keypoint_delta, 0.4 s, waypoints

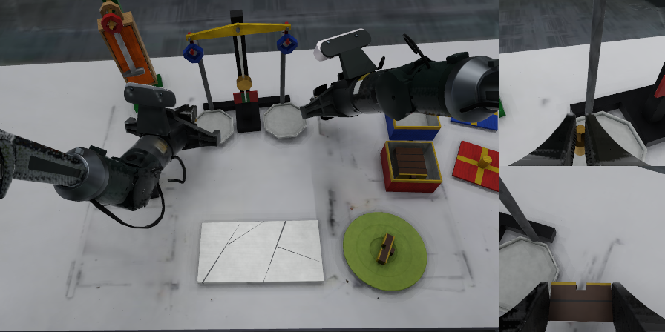R 112 488 434, -25 75 61, 93 2 36, 46. L -142 485 416, 25 40 88, 97 -4 -25, 7. Camera 569, -6 85 52, 100 7 0

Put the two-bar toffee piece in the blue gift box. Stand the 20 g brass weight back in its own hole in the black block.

R622478519566534489553533439 L435500405403493518415495497
